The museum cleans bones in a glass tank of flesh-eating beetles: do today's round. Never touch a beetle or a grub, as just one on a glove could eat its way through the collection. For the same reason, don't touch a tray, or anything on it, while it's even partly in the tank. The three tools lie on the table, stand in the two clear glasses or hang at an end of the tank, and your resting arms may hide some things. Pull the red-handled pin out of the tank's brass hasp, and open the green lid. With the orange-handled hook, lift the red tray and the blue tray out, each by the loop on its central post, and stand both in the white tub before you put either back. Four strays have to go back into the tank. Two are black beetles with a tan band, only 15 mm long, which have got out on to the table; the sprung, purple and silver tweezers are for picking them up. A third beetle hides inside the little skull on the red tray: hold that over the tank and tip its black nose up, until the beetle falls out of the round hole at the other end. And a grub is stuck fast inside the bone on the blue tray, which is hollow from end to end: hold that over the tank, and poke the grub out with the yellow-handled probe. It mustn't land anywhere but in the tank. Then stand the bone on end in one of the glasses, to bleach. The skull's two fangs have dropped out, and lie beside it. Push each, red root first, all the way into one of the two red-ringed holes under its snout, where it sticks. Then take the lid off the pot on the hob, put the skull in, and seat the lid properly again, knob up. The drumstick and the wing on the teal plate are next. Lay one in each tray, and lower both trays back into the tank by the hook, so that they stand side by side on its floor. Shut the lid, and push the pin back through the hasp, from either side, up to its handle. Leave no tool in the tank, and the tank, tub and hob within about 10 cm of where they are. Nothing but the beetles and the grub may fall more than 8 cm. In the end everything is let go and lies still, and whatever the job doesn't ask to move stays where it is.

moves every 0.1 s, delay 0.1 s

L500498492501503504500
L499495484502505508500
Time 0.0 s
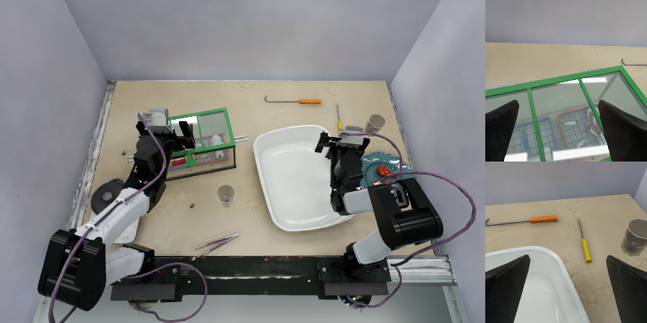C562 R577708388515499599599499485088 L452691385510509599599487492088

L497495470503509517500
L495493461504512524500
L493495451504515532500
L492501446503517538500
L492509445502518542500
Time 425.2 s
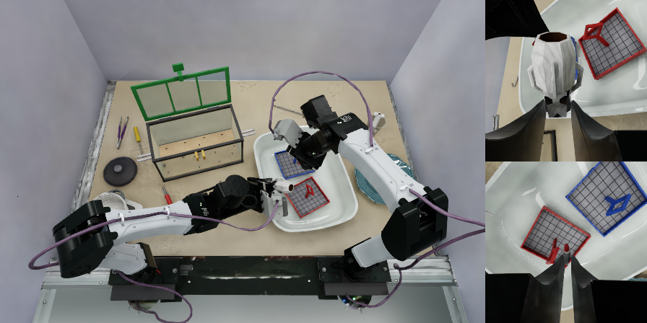C562 R545705356466592518542498591007 L523702341583535545510568428028

R475493493510449504493 L502511496536521520490
R476494491510450504493 L502510496537521519490
R476495490509450504493 L501509498536520518490
R476496489508450504493 L500510500535519517490
R477496489507454504493 L500510500531516515490
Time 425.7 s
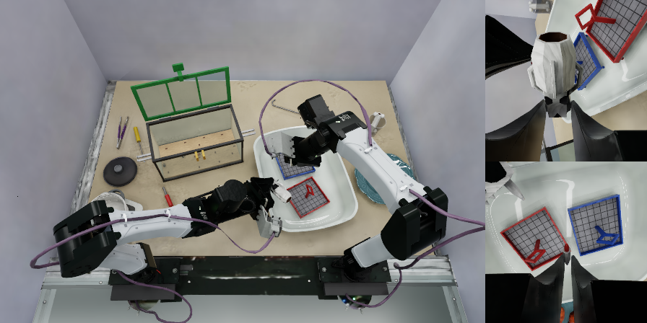C562 R540703356459591509492486599007 L523703340585535540479591464028

R478496489506458505493 L501509499527515513490
R477491485506467505493 L500509500520511510490
R476486482506474504494 L499509500515508508490
R470484481505483505494 L499511500509505506490
R468483483504490506494 L498512500504503504490
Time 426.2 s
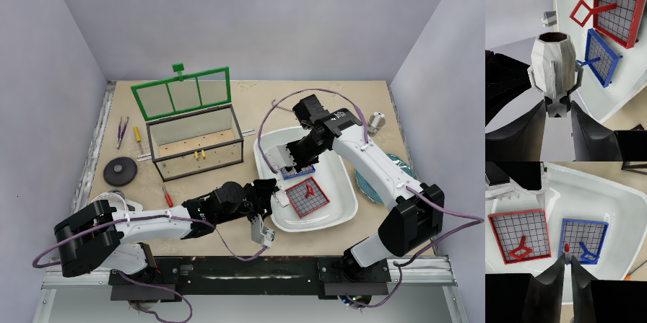C562 R536702354457590500456479587007 L524702339586535537465593494028

R476485488502494506494 L500507502502502502490
R484488493502497506494 L503501504501501501490
R497502493497500501494 L502502505
R505517488492501497494 L502502504
R505516488492501497494 L502502504
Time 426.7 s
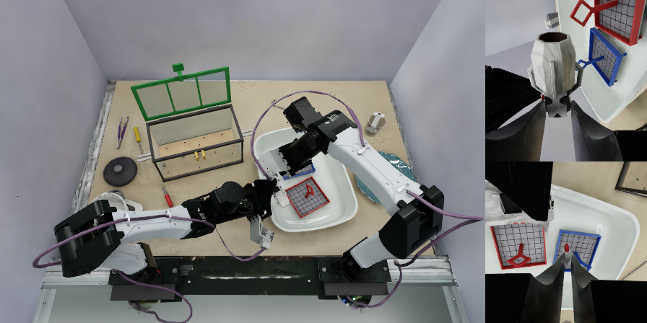C562 R531699351456590499452477584007 L524702340587534536463593499028

R505516488493500497494 L502503504
R502513489494500498494 L502503504
R501511491495499499494 L502503503
R500510491495499500494 L502502503
R500509491495499500494 L502503503
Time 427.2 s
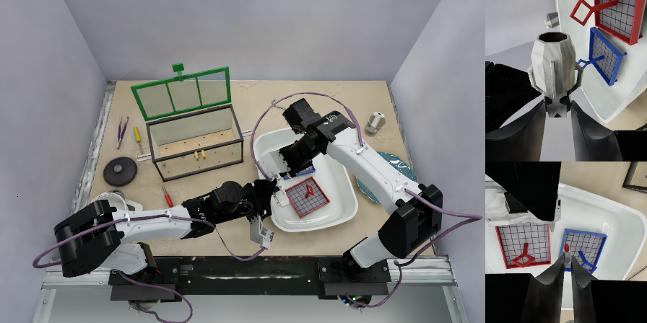C562 R532701350458591498452480585007 L524702340587534536463593499028

R500509491495499500494 L502503503
R500509491495499500493 L502503503
R499509491495499500493 L502503503
R499509491495499500493 L502503503
R499508492496499500493 L502502503
R499507493496499501493 L502500503
R498506493496499501493 L502497502
R498506493496499501493 L502497501
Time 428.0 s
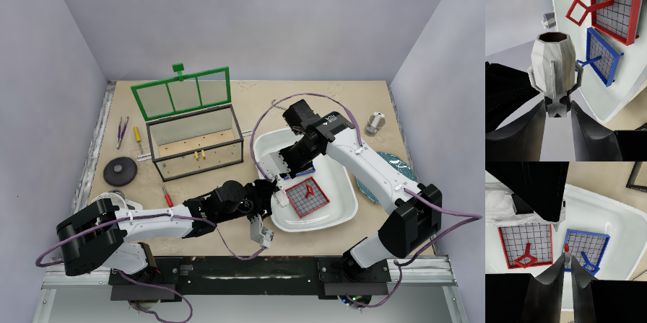C562 R532702350459591497452481586007 L524703340586536536462593499028

R498505494497499501493 L501498501
R498505494497499501493 L501498501
R498505494497499501493
R498505494497499501493
R498505494497499501493
R498504494497499501493
R497502496
R496501497
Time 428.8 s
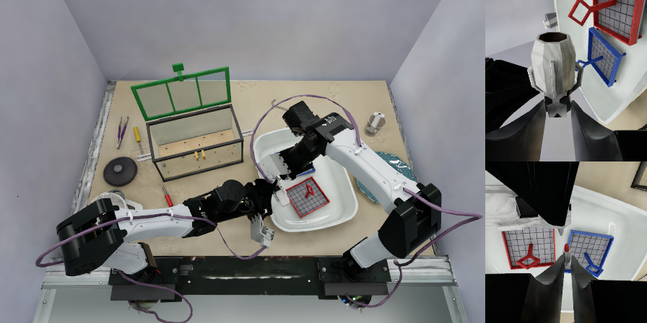C562 R533703349460591495452483586007 L524702340586535536463593499028

R497500497
R497500497
R497500497
R497500497
R497500497
R497500497
R497500497
R497500497
R497500497
R498501498
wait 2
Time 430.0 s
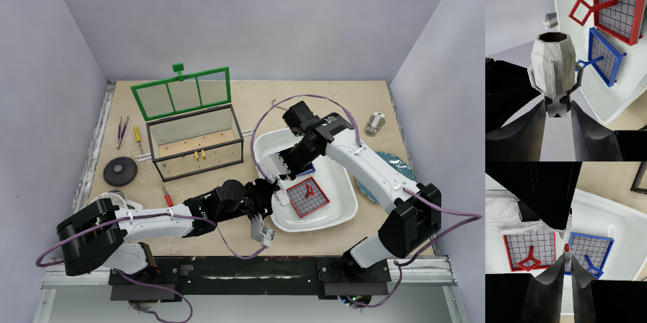C562 R532703349458591494452483586007 L524702341586535536463593499028

hold
R496501495
R493500490500498500493
R491499488
R489497488
R494495494502501501493
R499494500503503501493
